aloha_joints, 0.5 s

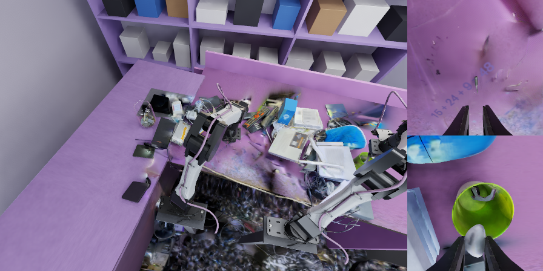R joints -42 126 118 -69 2 -37, 353 -556 116, 14 -18 -97, -10 -98 17, 16. L joints -24 119 88 -61 0 -28, 352 76 28, -2 1 -100, 8 -100 -1, 11. Camera -121 114 831, 52 10 -85, 18 -98 0
[-0.411, 2.080, 1.542, -1.056, 0.003, -0.490, 0.13, -0.733, 2.202, 2.053, -1.196, 0.041, -0.653, 0.18]

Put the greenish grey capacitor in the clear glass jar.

[-0.411, 2.080, 1.542, -1.056, 0.003, -0.490, 0.11, -0.758, 2.275, 2.124, -1.200, 0.008, -0.689, 0.00]
